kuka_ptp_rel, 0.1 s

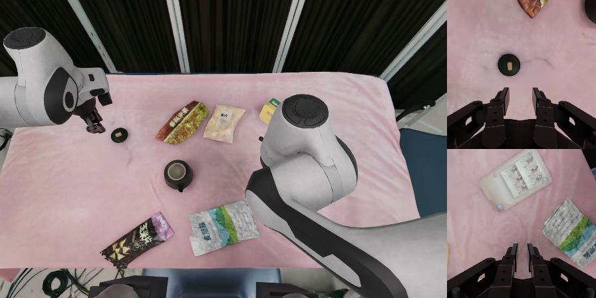R joints 47 -23 -34 -157 -18 137 103, 368 -149 188, 0 0 -100, -87 49 0, 14. L joints 19 5 -8 -134 4 139 27, 505 349 172, 1 4 -100, -90 -43 -2, 32. Camera 155 -34 851, 39 1 -92, 5 -100 1

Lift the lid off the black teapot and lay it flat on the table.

R: GRIP(14.2)
L: PTP_REL {A1 -0.01, A2 0.06, A3 0.01, A4 0.12, A5 0.02, A6 -0.14, A7 -0.04}
L: GRIP(32.1)
